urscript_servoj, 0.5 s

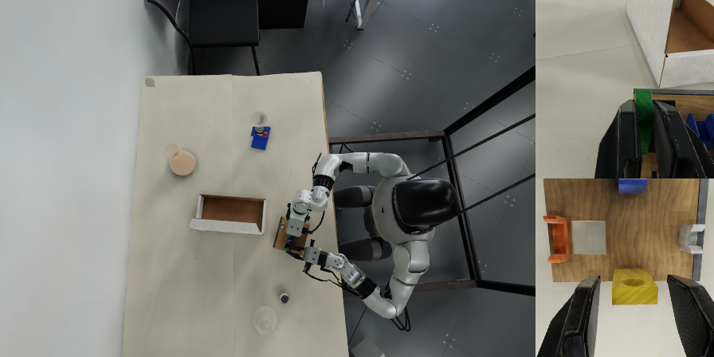R joints -76 -26 50 3 -7 88 75, 307 -19 78, 12 28 -95, 93 -38 0, 41. L joints -25 54 -42 -25 -58 11 37, 340 84 84, 89 -35 -28, -37 -93 0, 10. Camera 417 89 1143, -2 -25 -97, -100 10 0
servoj([-1.3216, -0.4586, 0.8772, 0.0608, -0.1179, 1.5336, 1.3121]) # right
rq_move(130) # right
servoj([-0.4357, 0.9433, -0.7337, -0.4449, -1.0186, 0.1997, 0.6463]) # left
rq_move(226) # left

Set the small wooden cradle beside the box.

servoj([-1.3187, -0.4575, 0.8833, 0.0597, -0.1176, 1.5298, 1.3109]) # right
rq_move(223) # right
servoj([-0.4360, 0.9434, -0.7337, -0.4449, -1.0202, 0.2018, 0.6466]) # left
rq_move(255) # left
